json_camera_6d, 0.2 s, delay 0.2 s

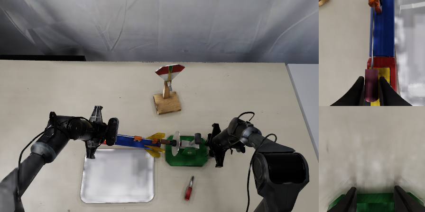R 193 173 953, -28 45 85, -3 88 -48, 40. L -183 93 826, 23 18 96, -12 98 -16, 14. Camera 926, 4 -48 -88
{"right": {"position": [0.193, 0.173, 0.953], "rotation": [0.959, 0.163, 0.232, -0.033, 0.876, -0.481], "gripper": 0.040}, "left": {"position": [-0.183, 0.093, 0.826], "rotation": [0.965, 0.078, -0.250, -0.119, 0.980, -0.156], "gripper": 0.014}}

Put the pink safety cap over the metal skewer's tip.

{"right": {"position": [0.193, 0.173, 0.953], "rotation": [0.959, 0.162, 0.232, -0.032, 0.876, -0.481], "gripper": 0.040}, "left": {"position": [-0.169, 0.095, 0.829], "rotation": [0.969, 0.070, -0.235, -0.109, 0.982, -0.157], "gripper": 0.000}}
